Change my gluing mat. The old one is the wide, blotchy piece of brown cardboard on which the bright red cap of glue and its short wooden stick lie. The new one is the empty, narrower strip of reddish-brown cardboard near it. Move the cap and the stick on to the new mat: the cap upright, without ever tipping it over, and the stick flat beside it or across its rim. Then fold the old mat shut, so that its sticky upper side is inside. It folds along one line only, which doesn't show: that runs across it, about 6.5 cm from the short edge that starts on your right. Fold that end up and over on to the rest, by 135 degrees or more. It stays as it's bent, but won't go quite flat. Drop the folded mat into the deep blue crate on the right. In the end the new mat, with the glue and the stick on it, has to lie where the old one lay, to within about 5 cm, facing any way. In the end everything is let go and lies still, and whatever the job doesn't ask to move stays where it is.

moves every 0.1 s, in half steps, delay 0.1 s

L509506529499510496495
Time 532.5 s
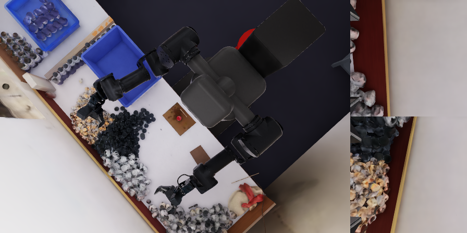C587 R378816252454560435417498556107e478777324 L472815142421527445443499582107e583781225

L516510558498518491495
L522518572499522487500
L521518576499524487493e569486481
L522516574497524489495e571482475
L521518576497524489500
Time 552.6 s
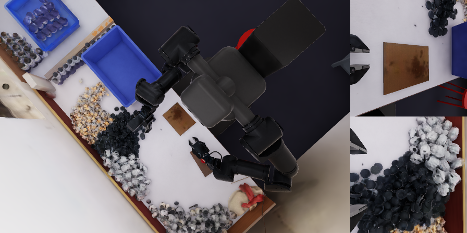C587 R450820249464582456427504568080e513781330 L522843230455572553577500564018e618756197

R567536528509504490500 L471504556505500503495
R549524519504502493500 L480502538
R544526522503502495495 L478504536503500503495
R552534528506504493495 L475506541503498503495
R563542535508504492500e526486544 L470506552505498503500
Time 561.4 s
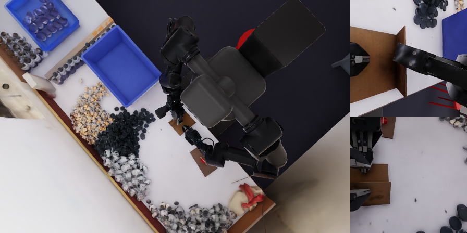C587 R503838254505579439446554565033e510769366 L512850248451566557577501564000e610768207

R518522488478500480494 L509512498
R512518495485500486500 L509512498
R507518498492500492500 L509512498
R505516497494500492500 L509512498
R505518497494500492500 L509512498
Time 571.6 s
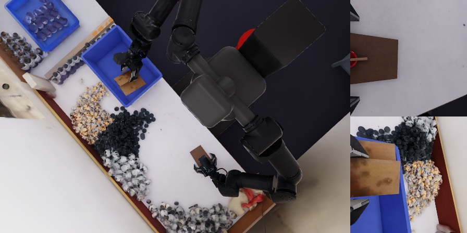C587 R434801315454571447439518577067e515727397 L538850200472587541583500556106e618748189

R478506529499502504500 L499508502
R481504524 L499508502
R487504519 L499506502
R488502515 L500506500
R489500511498502501500e507508496 L500504500
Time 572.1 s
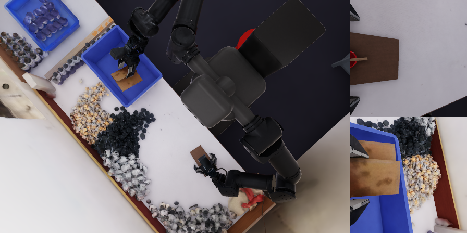C587 R429803322452570447439518577067e516727396 L538852200472587541583500556106e618749190

R489500511e509508496 L500504500
R489500511499502504500 L499504502
R489500511 L499506502
R493500504 L499504502
R496498499
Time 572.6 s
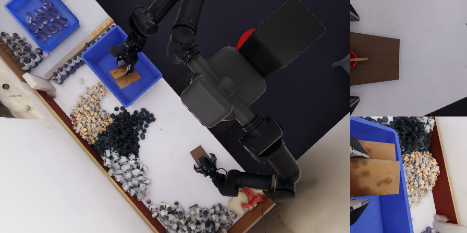C587 R427803325451569447440517578067e517727396 L538852200472587541583500556106e618749190

R497496497
R497498497
R499498498
R499496496
R499498498
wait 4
R500500500498500499514 L500506500
R500500500498500499514 L500512500496500499500
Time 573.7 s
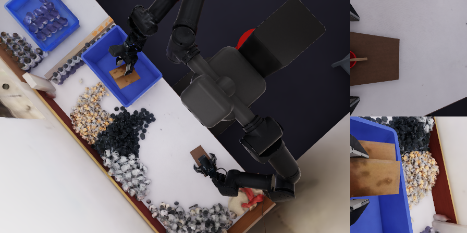C587 R427803324451569446439517578069e516728396 L538853200472587541583500556106e617750190

R500500500500500500511 L500514500
R500500500500500500518 L498512501498500499500
R500500500500500500516 L498514499499500498500
R500500500500500500511 L500510500
L500510500
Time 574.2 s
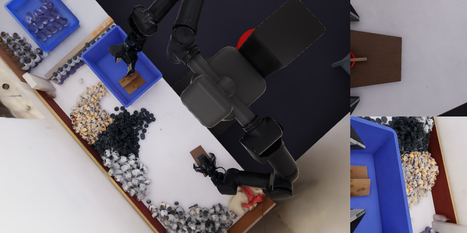C587 R427803324451568446439517578094e517728396 L538856200473588540583500556106e616752191

L500512500
L498512499
L500512500
L500500500
L500500500500500500500
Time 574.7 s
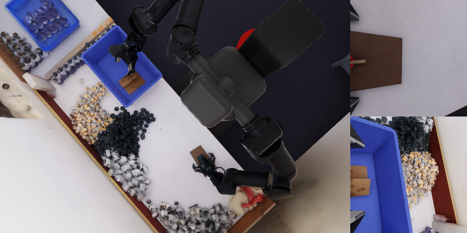C587 R427803324451568446439517578095e517728396 L537858200473588540583500556107e615753192

L502500501
hold
R500492500 L506498500498500499494
R500484500 L509494498498498499494
R499474502 L509494498499498498489
